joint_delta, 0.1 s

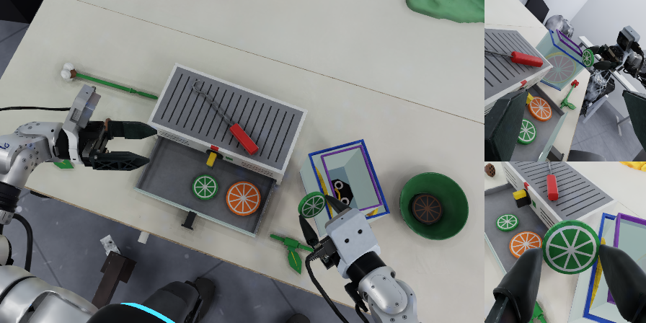R joints -27 -73 12 -32 64 31 21, 281 -80 155, 48 77 -42, 86 -51 6, 45. L joints -5 74 13 6 -82 41 -67, 255 191 171, 42 -91 -3, -68 -34 64, 75. Camera 135 -28 827, 24 11 -96, 44 -90 0

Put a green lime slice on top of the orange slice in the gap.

R657524390524479342521494 L500500500500500500500501
